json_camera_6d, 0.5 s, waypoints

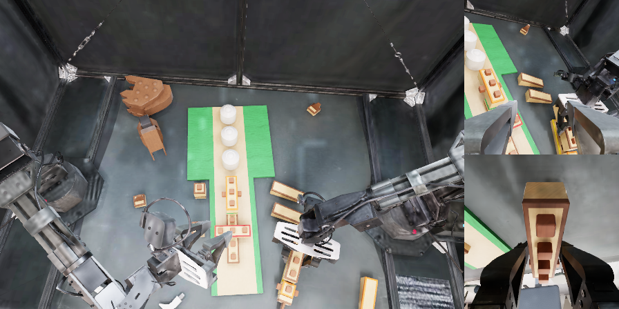R 157 269 784, -11 65 76, 94 32 -14, 31. L -30 151 624, 64 -41 65, 76 21 -62, 50. Camera 867, 1 -44 -90
{"right": {"position": [0.157, 0.269, 0.784], "rotation": [0.331, -0.693, 0.640, 0.937, 0.320, -0.137], "gripper": 0.031}, "left": {"position": [-0.030, 0.151, 0.624], "rotation": [-0.120, -0.886, -0.447, 0.758, 0.209, -0.618], "gripper": 0.050}}

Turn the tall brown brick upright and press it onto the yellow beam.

{"right": {"position": [0.158, 0.276, 0.792], "rotation": [0.327, -0.691, 0.644, 0.940, 0.310, -0.145], "gripper": 0.000}, "left": {"position": [-0.030, 0.151, 0.624], "rotation": [-0.117, -0.882, -0.456, 0.761, 0.216, -0.612], "gripper": 0.050}}
